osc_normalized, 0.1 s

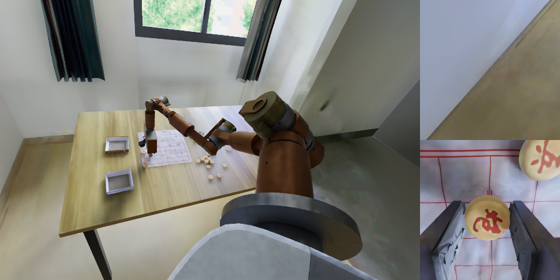R 673 -647 29, 1 0 -100, 75 -67 1, 22. L 610 472 -73, 65 2 -76, 2 -100 -1, 84. Base. Head -62 45. Camera 140 -46 778, 27 -74 -61, -87 -47 17

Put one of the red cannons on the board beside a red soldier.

[0.005, 0.002, -0.020, 0.000, 0.000, 0.000, 0.72, 0.000, 0.000, 0.000, 0.000, 0.000, 0.000, -0.98, 0.000, 0.000, 0.000, 0.000, 0.000]
